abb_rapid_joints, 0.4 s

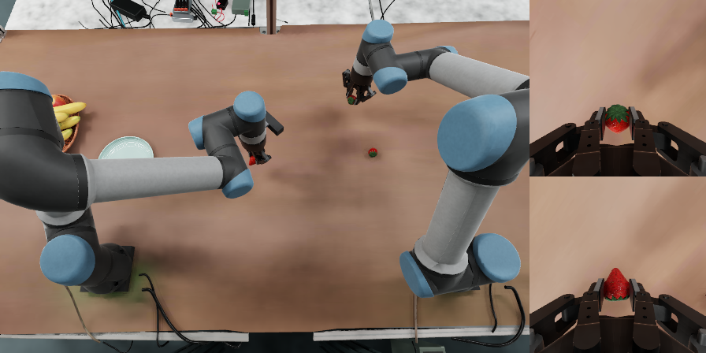R joints -169 -63 98 -125 -90 62, 574 -279 95, -1 0 -100, -77 -64 1, 29. L joints -247 -70 107 -128 -90 -19, 341 68 105, 0 1 -100, -74 -67 0, 26. Camera -103 19 1033, 37 2 -93, 0 -100 -2
T_ROB_R: MoveAbsJ [-168.8,-63.0,98.1,-124.6,-90.2,61.5], vmax, fine, tool0;
T_ROB_R: g_MoveTo 28.5;
T_ROB_L: MoveAbsJ [-246.9,-69.5,107.4,-127.6,-89.8,-19.2], vmax, fine, tool0;
T_ROB_L: g_MoveTo 26.1;

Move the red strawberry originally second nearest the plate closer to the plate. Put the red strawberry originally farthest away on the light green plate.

T_ROB_R: MoveAbsJ [-157.3,-59.1,91.2,-122.2,-89.8,72.5], vmax, fine, tool0;
T_ROB_R: g_MoveTo 0.1;
T_ROB_L: MoveAbsJ [-236.1,-84.7,127.3,-132.7,-89.8,-8.3], vmax, fine, tool0;
T_ROB_L: g_MoveTo 0.0;
